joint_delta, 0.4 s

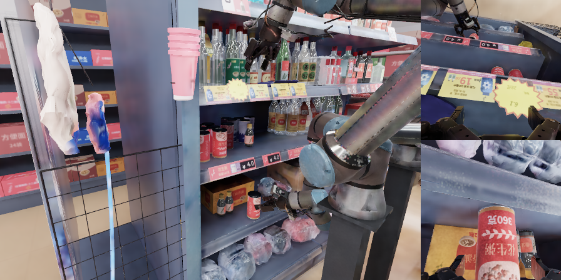R joints 142 -3 92 -240 -123 18, 428 224 85, 89 24 -39, -26 97 1, 88. L joints 73 -126 112 -104 -82 -15, 377 362 723, 49 0 -87, -1 100 -1, 88. Camera -201 1040 702, 75 -60 -27, -63 -78 -1

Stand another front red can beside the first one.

R547350657516489519499
